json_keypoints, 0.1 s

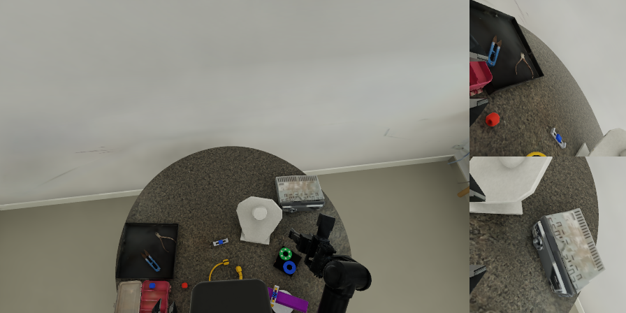R 376 -273 171, 60 10 -79, -22 -93 -28, 68. L 163 224 100, 93 -4 -36, -20 -88 -43, 40. Camera 48 -6 1388, 48 -3 -88, -4 -100 1
{"right": {"points": [304.2, -285.4, 266.0, 385.8, -232.2, 183.4, 366.8, -314.2, 158.5]}, "left": {"points": [50.5, 228.9, 142.9, 156.5, 197.8, 86.9, 168.6, 250.9, 113.1]}}

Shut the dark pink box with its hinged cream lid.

{"right": {"points": [300.0, -267.9, 275.6, 373.3, -226.7, 181.6, 346.4, -297.1, 161.9]}, "left": {"points": [35.4, 254.7, 149.0, 136.3, 221.5, 83.0, 155.4, 276.7, 121.7]}}
